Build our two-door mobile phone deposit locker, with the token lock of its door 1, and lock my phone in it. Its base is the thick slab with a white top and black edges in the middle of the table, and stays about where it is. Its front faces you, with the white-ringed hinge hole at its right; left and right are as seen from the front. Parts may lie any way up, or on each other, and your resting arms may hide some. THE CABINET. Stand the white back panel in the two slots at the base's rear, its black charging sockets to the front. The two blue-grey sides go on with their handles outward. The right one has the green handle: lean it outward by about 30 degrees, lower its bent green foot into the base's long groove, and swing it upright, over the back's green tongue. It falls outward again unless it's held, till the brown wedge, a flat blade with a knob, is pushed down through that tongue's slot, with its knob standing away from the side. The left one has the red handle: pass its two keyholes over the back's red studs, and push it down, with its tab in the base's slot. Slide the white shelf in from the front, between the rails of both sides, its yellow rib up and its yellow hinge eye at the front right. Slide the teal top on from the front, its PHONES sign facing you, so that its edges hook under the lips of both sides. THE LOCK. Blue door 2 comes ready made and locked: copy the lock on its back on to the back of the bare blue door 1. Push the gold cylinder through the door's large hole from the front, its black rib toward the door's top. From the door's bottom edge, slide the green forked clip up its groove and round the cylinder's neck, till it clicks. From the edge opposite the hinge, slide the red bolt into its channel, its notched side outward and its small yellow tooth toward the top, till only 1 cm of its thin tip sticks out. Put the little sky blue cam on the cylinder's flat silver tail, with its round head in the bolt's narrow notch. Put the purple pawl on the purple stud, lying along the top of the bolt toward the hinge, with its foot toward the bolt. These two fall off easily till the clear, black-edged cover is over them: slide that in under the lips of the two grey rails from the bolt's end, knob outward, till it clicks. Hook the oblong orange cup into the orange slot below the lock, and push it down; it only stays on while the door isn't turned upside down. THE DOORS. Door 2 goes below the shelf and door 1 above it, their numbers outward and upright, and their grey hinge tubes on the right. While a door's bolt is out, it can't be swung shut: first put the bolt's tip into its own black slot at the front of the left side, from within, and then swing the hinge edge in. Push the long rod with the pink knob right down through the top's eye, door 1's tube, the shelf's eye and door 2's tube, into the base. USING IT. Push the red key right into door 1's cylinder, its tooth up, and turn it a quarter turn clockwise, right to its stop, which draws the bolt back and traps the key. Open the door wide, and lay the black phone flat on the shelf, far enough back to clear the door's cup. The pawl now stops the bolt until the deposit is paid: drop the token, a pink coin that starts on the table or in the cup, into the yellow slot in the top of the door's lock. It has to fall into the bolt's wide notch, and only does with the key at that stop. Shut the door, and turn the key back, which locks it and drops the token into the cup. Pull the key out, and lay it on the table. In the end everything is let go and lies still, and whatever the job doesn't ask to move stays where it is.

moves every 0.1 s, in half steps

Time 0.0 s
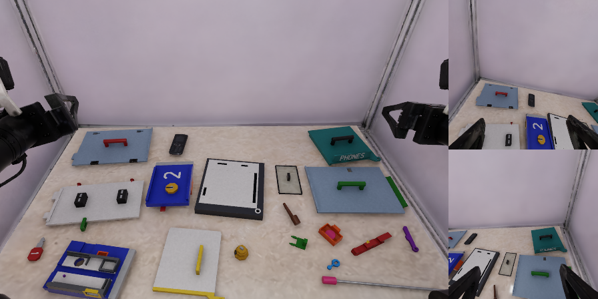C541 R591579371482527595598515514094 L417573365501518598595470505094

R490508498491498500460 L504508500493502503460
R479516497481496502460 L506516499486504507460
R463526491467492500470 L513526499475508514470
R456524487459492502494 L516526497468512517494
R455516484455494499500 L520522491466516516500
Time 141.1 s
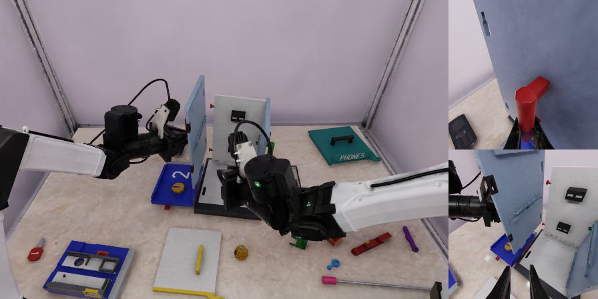C541 R499612365451527583587511548017 L476619406577523560562499421014

R498396561505506487479
R508394578502510481486
R515404584500512476500
R516426590495512471500
R516442596495512469500
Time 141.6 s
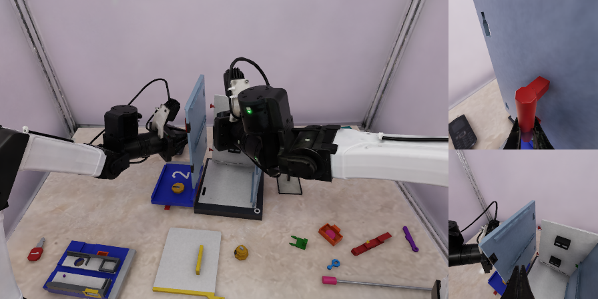C541 R497585381458522588591509541000 L476619406577523560562499421014

R515470597491512471500
R515492593490510474500
R512506587489508476500
R511518557491504480500
R510524559492504484500
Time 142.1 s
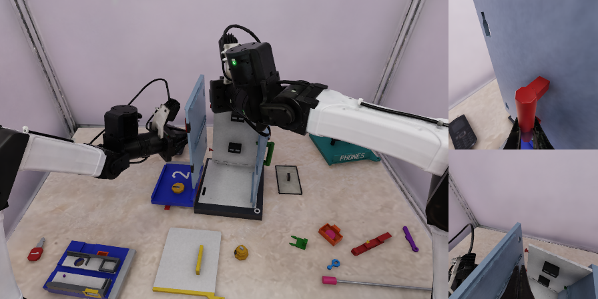C541 R497579398467527590594503534000 L476619406577523560562499421014

R508528565491504486500
R503524582493506490500
R507522567494506492500
R512534558493504490500
R508536545494502492500
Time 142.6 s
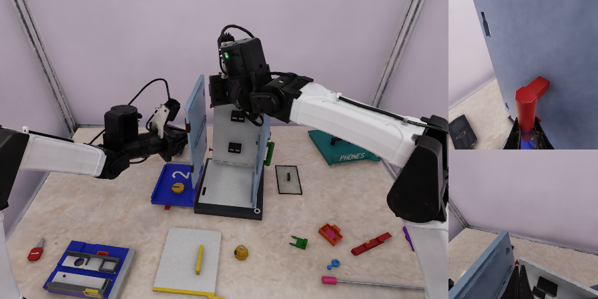C541 R497584411472530591596501529000 L476619406577523560562499421014

R503526545497500495500
R502526543497500495500
R508526540497500493500
R509514529
R510510522
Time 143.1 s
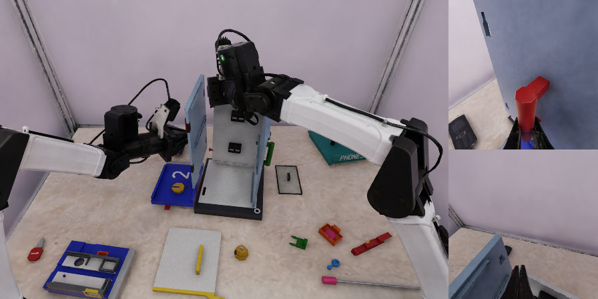C541 R496588417472532591596500529000 L476619406577523560562499421014

R509510515
R508512518
R508516523
R507516525
R509514524
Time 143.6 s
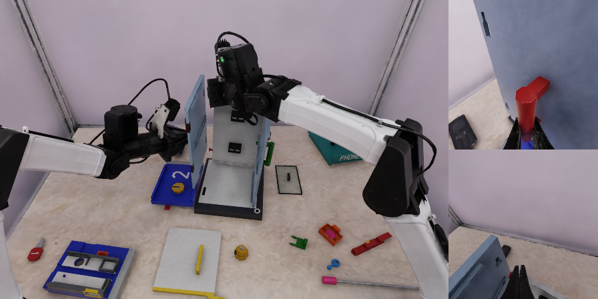C541 R496590419472533590596500529000 L476619406577523560562499421014

R508506518
R509500514
R507496510
R508496507
R508496507
R508496507
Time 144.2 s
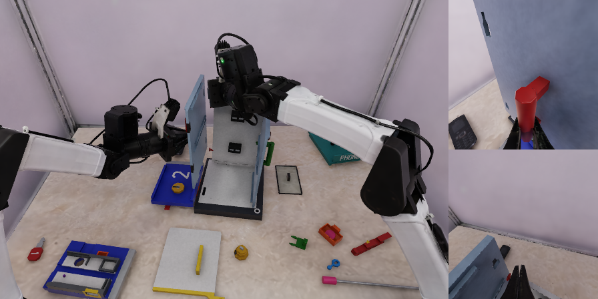C541 R496591420472533590596499530000 L476619406577523560562499421014

R508496507
R507496506
R504496503
hold
hold
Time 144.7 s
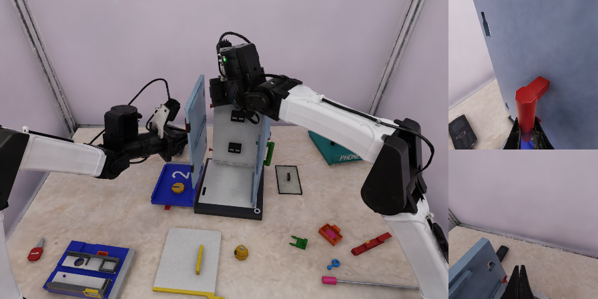C541 R497591421473533590596499530000 L476619406577523560562499421014

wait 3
R500510500
R500518500
R501526502
R503536501
R504536500
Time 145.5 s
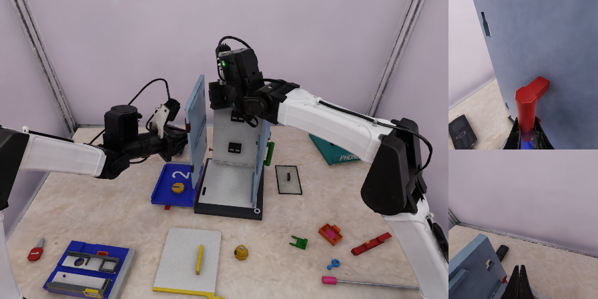C541 R497595422472533590595499530000 L476619406577523560562499421014

R504524500
R504510498
R503508496
R501508497
R501512497
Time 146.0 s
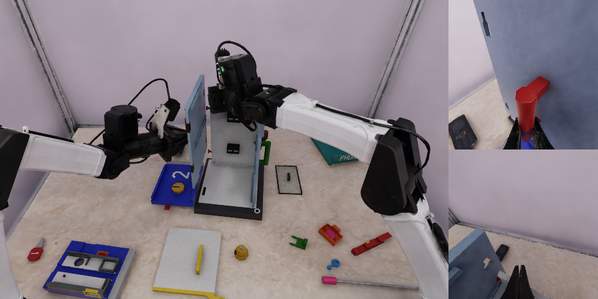C541 R496596422472533590595499530000 L476619406577523560562499421014

R498516496
R498522496
R496526497
R497530499
R496534500
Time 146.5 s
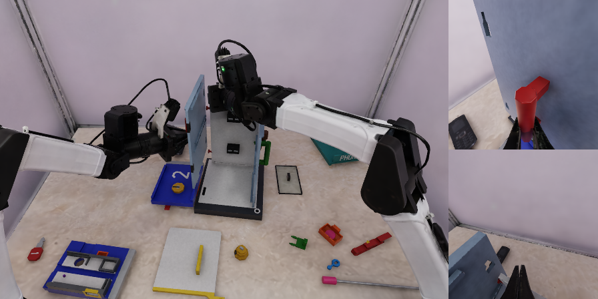C541 R496596423472531591595500530000 L476619406577523560562499421014

R496540500496504497500
R496540500496504495500
R497540499496504495500
R498536496496504495500
R498530496
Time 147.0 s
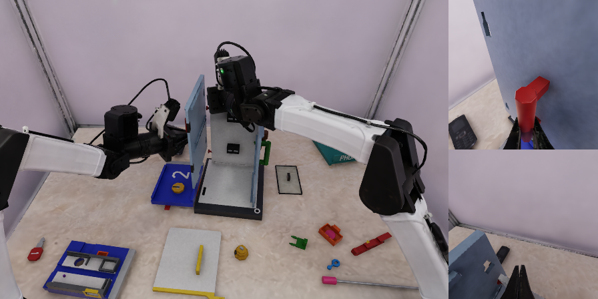C541 R495597423472531591595500530000 L476619406577523560562499421014

R498530496
R498530496
R498528496
R498528496
R498528496494500496500
R498528496494498496500
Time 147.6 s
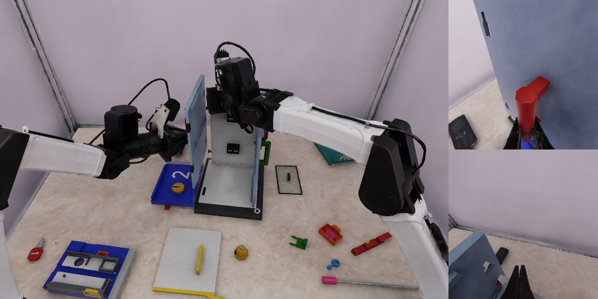C541 R495597423474530592596500528000 L476619406577523560562499421014

R498528496494498496500
R498528496494498496500
R499528494491496495500
R499528494490496493500
R499526494490496493500
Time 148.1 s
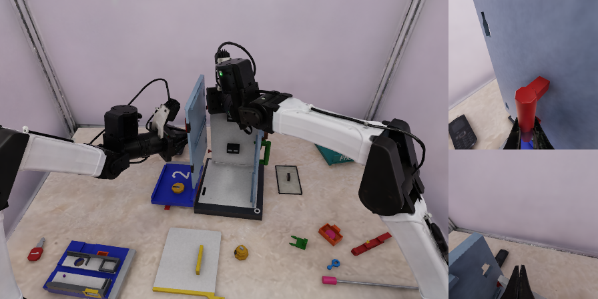C541 R496597423474528593596501526000 L476619406577523560562499421014

R499524494490496493500
R499524494492496493500
R499524494492496493500
R499524494492496493500
R499524494492496493500
R499524494492496493500
R499524494492496493500
R499524494492496493500
R499524494492496493500
R499524494492496493500
R499508494492496493500
R499492494492496493500
R500474491492496493540
R501458493496498495540
R507446472501500497540
R513432452506500499522
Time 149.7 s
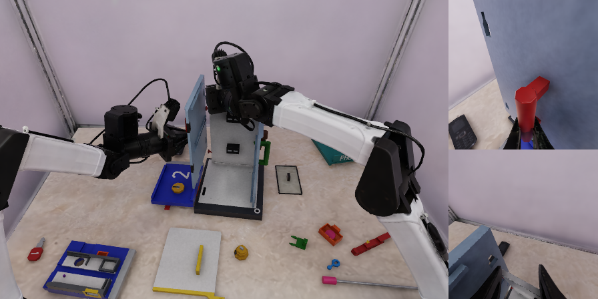C541 R495597421474536589596497529047 L476619406577523560562499421014

R514428427510498502517
R512422404512494503508
R514418403514496507500
R514408412518498516500
R516378422528500527500
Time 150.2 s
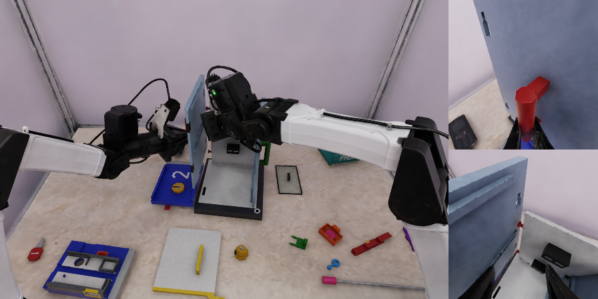C541 R495607401471548583591488539059 L476619406577523560562499421014

R521356455531506534500
R516340488536508538500
R511338515534512539500
R513356523532512536500
R515368495529510533500
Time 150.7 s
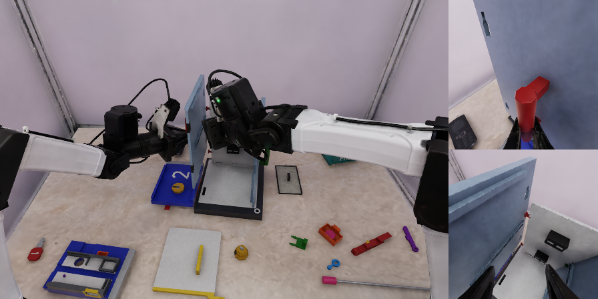C541 R496604394468547583591489541059 L476619406577523560562499421014

R515376466530508535500
R513392439528502536500
R501406422524498537500
R494424426522498538500
R494438435520498539500
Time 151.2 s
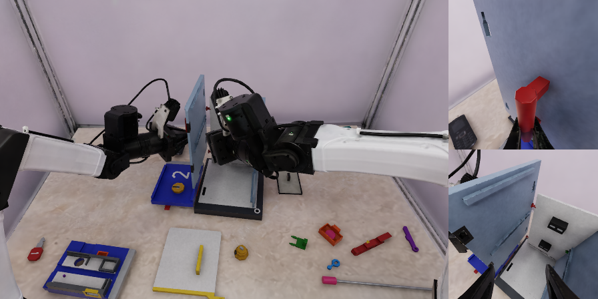C541 R497603380463542583589492544059 L476619406577523560562499421014

R496448440519500540500
R497458446517500541500
R495458452516500543500
R494462459517500545500
R492442479516502543500
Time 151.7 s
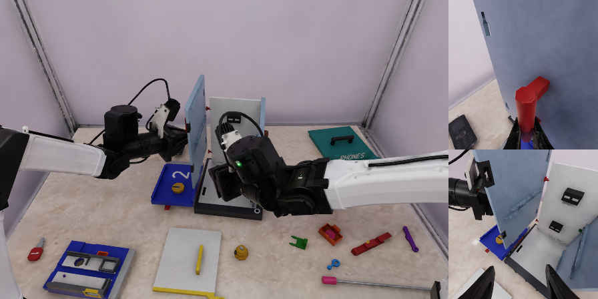C541 R499615366458542580587496549059 L476619406577523560562499421014

R493440490517504541500
R493436499517506541500
R497446499516504539500
R496448497514504535500
R494440501514504535500
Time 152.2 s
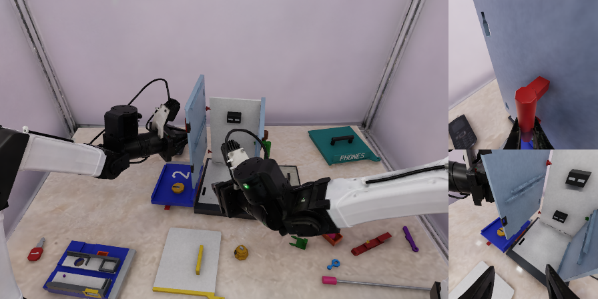C541 R500623363456541580587499549059 L476619406577523560562499421014

R489424505514504535500
R488424508514504535500
R491426509515504533500
R493432508514504531500
R493434508514504531500
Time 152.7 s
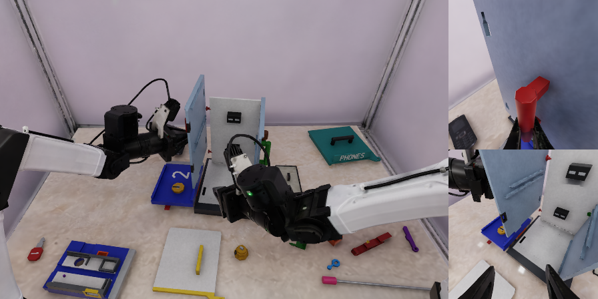C541 R501625363455540580587501549059 L476619406577523560562499421014

R491434509514504531500
R491432509514504531500
R489428510514504529500
R487424510514504529500
R485422511514504529500
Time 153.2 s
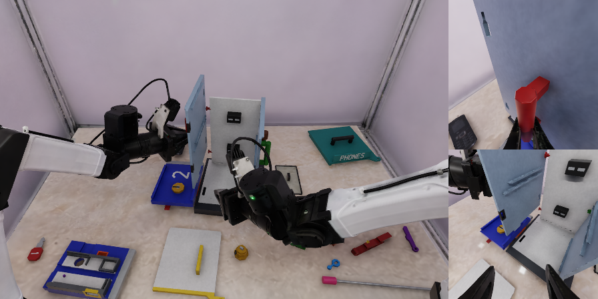C541 R502626362454539580587502549059 L476619406577523560562499421014

R487424510514504529500
R487424510513504527500
R489428510512502525500
R490438507510502522500
R490452507508502516500
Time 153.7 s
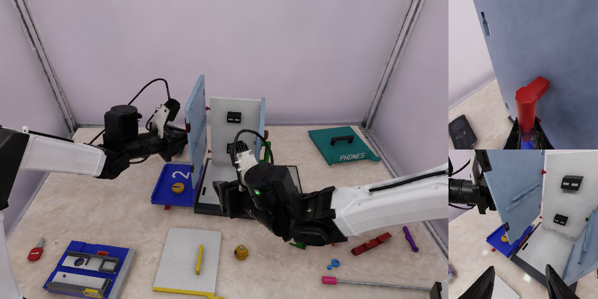C541 R501619363452531582587508548059 L476619406577523560562499421014

R492472506505502511500
R493486503
R492490502
R494494501
R494498501
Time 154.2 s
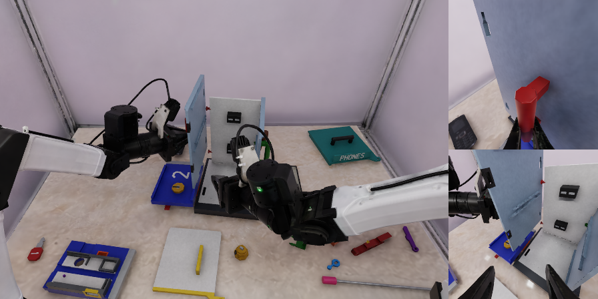C541 R500616363451528583587511548059 L476619406577523560562499421014

R496502502
R498506501
R500508500
R500510500
R500510500
R500510500
R500510500
R500510500
R500510500 L504500498500498500490
R500510500 L505502496502494499490
R500508500 L508504494502492499490
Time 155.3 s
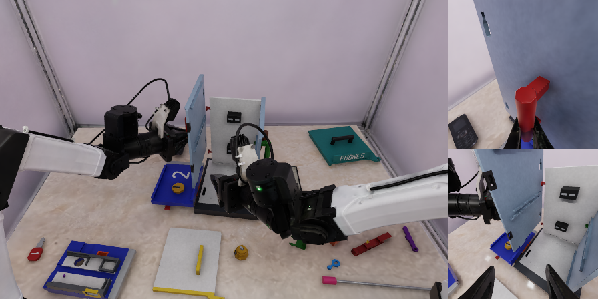C541 R500616364451528583587511548059 L475619406576523561563499422014

R500506500 L509506491502490499490
L512506488503492496490
L511506486503492496490
L507500490505492496490
L504498494505494496490
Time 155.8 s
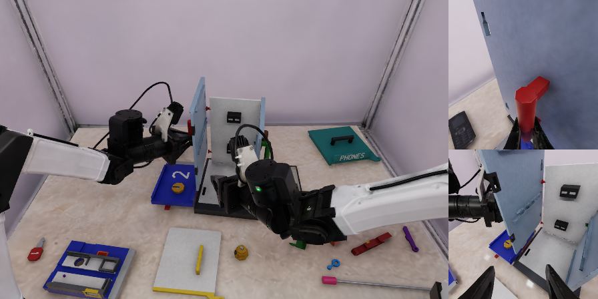C541 R500617364451528583587511548059 L477620405573523564566499425014

L502496495505496497490
L500496496
L501498493
L501500493
L503500492
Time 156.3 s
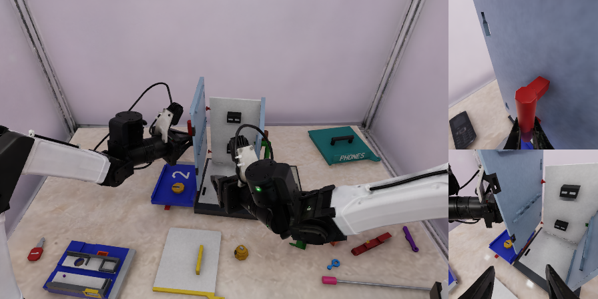C541 R500617364451528583587511548059 L477621405573522565567499426014

L502496495
L501492497
L500494500
L500494500
L500496500
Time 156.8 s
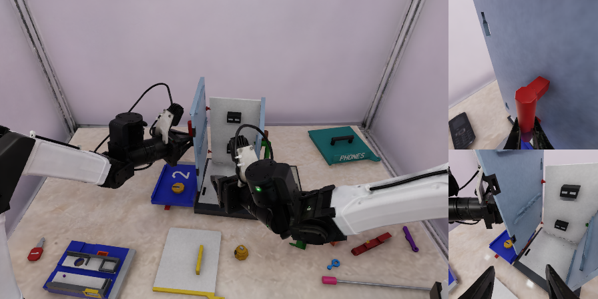C541 R500617363451528583587511548059 L478620404573521565567500425014

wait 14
L500508500
L500514500
L500520500
L500528500
L500534500
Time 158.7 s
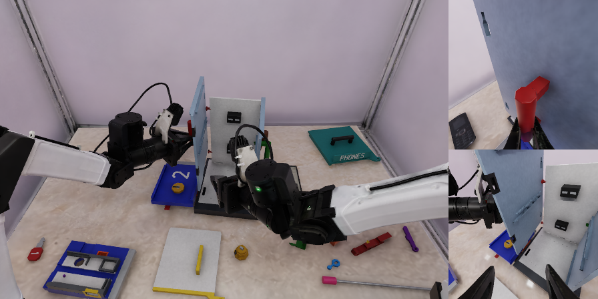C541 R500617363451528583587511548059 L477620404573520565567500425014

L503538501
L503544501
L504550503
L504552503
L504556503495500503490
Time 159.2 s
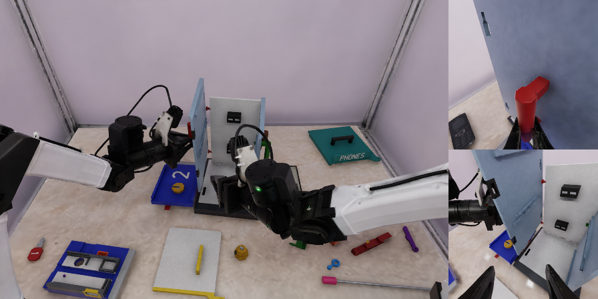C541 R500617363451528583587511548059 L477621404573519566567501425014

L503554501
L503550501
L503546501
L503542501
L503538501
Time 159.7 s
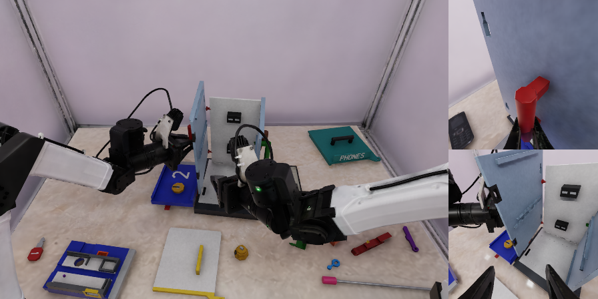C541 R500617363451528583587511548059 L477623404573518566567501426014

L503538501
L503540501
L502538499495500503490
L502526499
L500506500
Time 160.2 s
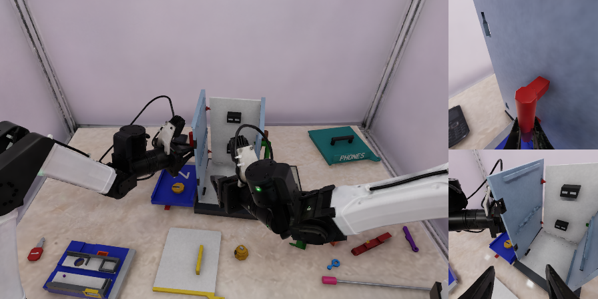C541 R500617363451528583587511548059 L478629404573522565567499426014

L501492502
L501490502
L501492502
L501494502
L500496500
L501496502
L501496502
L501496502
L500496500
L501496502
L501496502
L501496502
L501496502
L501498502
L501504502
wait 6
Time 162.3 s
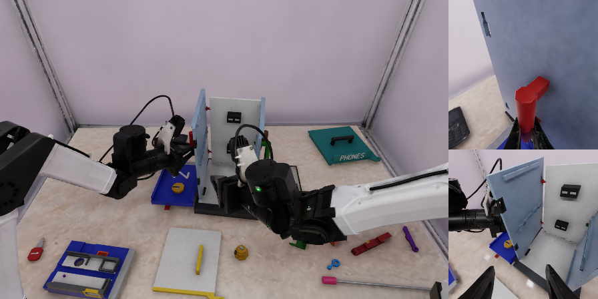C541 R500617363451528583587511548059 L478629404573521565567500426014

hold
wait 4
L501500502
L501502502
hold
hold
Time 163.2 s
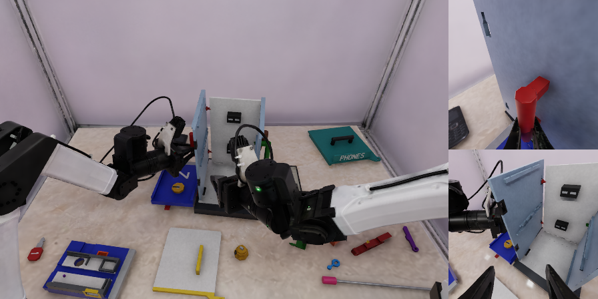C541 R500617363451528583587511548059 L478630404573521565567500426014

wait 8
L500502500
L499502498
L499502498
hold
hold
hold
L499504498
L499504498
L499504498
L499504498
L499504498
L499504498
L499504498
L499504498
L499504498
L499504498
L499504498
L499504498
L499504498
L499504498
L499504498
L502504499
L505504497498504501490
L507502497
L510502498498506501490
L513502499499508503490
L514502498499510503490
L514498498501510502490
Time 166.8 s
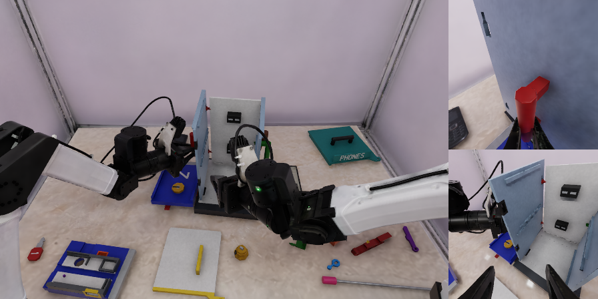C541 R500617363451528583587511548059 L478630404573520565566500425014

L514498498499508503490
L513498500499508503490
L513498500499508503490
L512498501499508503490
L512498501499508503490
L509498500501506502490
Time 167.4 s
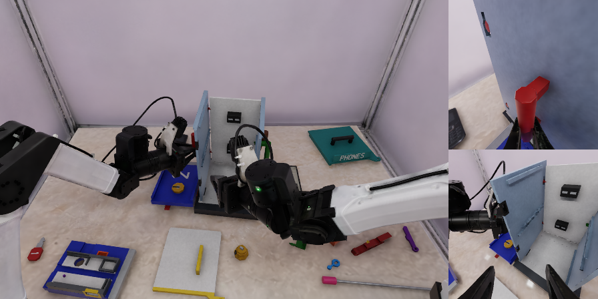C541 R500617363451528583587511548059 L479630404575521563565499424014

L506496499
L504496498
L502496499
hold
hold
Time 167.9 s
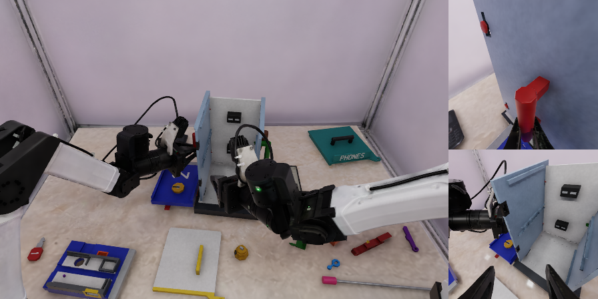C541 R500617363451528583587511548059 L480630404575522562563500423014

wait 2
L497502504
L495504504
L496508506501502497490
L496512506
L494514505
L494514505
L493514503
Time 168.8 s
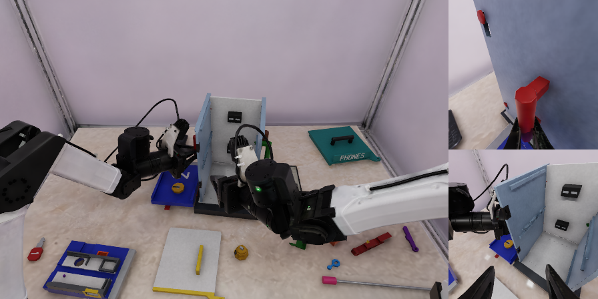C541 R500617363451528583587511548059 L480632405576522561563500422014

L493512503
L493510503
L495508503
L495508503
L494508501
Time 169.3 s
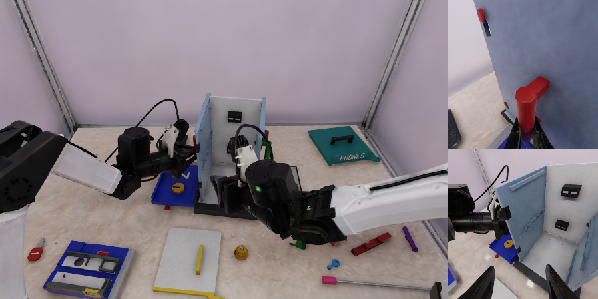C541 R500617363451528583587511548059 L480633405576521561563500422014

L494508501
L494508501
L494508501
L494508501
L494508501
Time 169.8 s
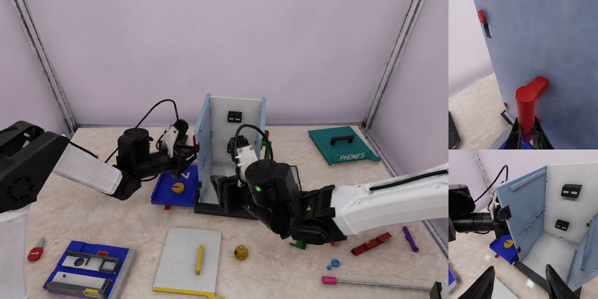C541 R500617363451528583587511548059 L480633405577520561562500422014

L495508498
L496508497
L496508497
L496508497
L497508499
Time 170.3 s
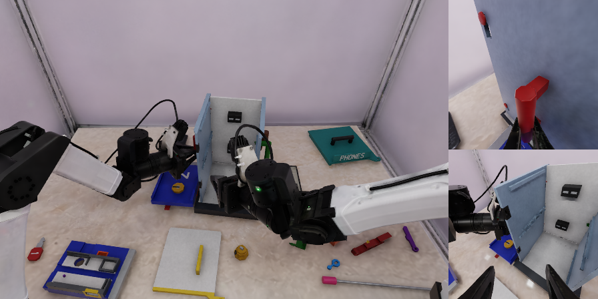C541 R500617363451528583587511548059 L480632405577519561562500422014

L497508499
L499508498
L497508499
L497508499496500502520
L497508499496500502520
L499508498496500502518
hold
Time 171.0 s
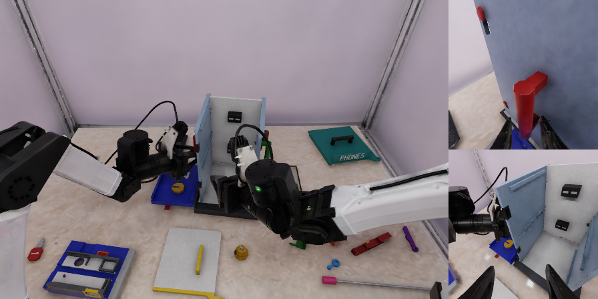C541 R500617363451528583587511548059 L480633404577520561562500422033

hold
hold
hold
L499496503
L501494502
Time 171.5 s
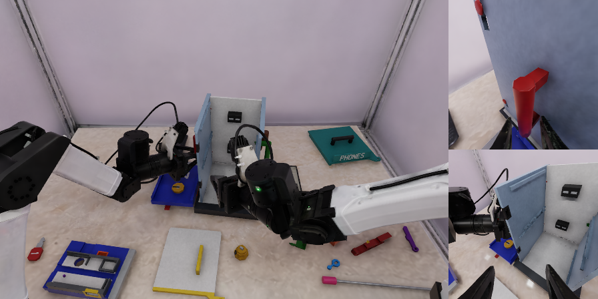C541 R500617363451528583587511548059 L480634404577521560562499422033

L501494502
L501494502
L501494502
L501494502
L501494502
L501494502
L501494502
L501494502
L501494502
L501494502
L501494502
L484490490504500498500
L467486478
L450482459501498497500
L438474443498496496500
L444462427493488494500
L456460417483484492500
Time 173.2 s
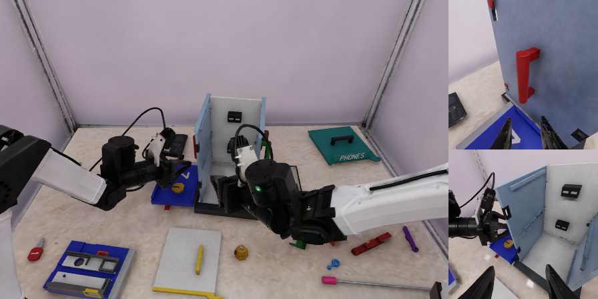C541 R500617363451528583587511548059 L471634396575524561564496423033

L472474431483484492500
L474498430471478494500
L480524423461474496500
L480536434462478500500
L480536430460474499500
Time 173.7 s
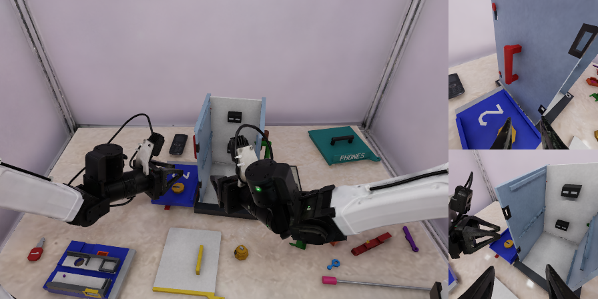C541 R500617363451528583587511548059 L468630383571529565570484431033

L480540430457470498500
L481556412449464500500
L484560404445462501500
L483560407446458503500
L480566410447454505500
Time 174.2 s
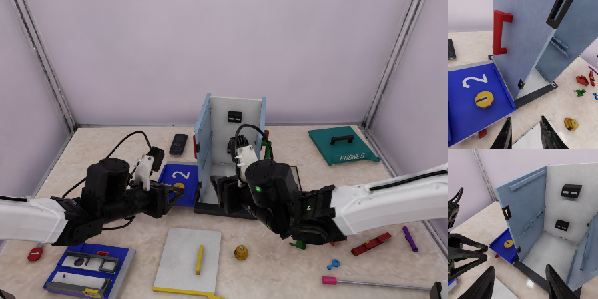C541 R500617363451528583587511548059 L470634367562544565578467447033

L472562436457462507500
L472564436460460510500
L471562434461456512500
L476552439468462513500
L485540430474462515500
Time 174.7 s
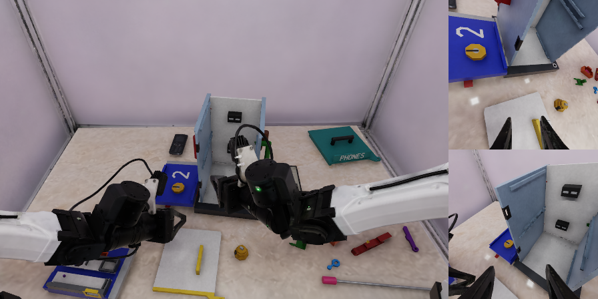C541 R500617363451528583587511548059 L471643352550561561586462467033

L483526435481456516500
L487516440485454516500
L496510431495458518500
L490516436502454523500
L488522433507454530500
